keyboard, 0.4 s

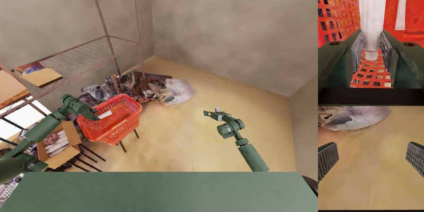R 421 716 568, 1 65 76, 100 0 -1, 85. L -507 722 513, -6 94 32, 57 30 -76, 22. Base. Camera 1321, -1 75 66, 100 1 0

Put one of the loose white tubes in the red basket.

R> f2 L> f3 x6
